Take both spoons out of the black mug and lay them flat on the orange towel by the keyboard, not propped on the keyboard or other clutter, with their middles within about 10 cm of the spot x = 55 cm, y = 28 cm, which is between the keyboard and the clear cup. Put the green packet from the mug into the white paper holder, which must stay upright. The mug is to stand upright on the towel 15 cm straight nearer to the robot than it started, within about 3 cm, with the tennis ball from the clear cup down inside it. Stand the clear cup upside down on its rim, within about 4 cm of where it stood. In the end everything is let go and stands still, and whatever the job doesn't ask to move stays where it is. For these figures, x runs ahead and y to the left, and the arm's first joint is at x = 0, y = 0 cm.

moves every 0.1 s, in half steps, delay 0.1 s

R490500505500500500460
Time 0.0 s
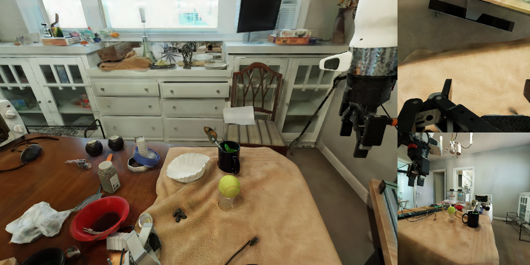C531 R590569342512599496472500404088e687472296

R482502511502500501460
R444504534506500500460
R406504558511500499460
R365506581514502496461
R339510598517502492471
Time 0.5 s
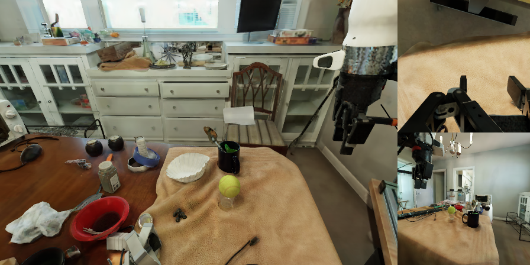C531 R581569346509600500472503404044e679469300

R322516608517502491481
R314522614517504491491
R312524615517504491500
R312522615519504493500
R311520617525504493500
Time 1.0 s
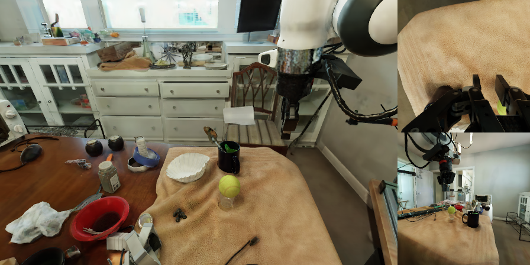C531 R552570364511599512472515405025e649464313

R309516617533504493500
R310516615541506495500
R308514612545506495500
R321514604543506494500
R332512594542508494500
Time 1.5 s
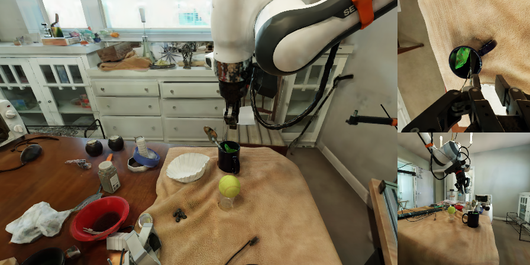C531 R525572381513594533471535411025e624469325

R372506573533508495500
R409502554525508495500
R447496537516506496500
R472488525509504497500
R487484517507504496500
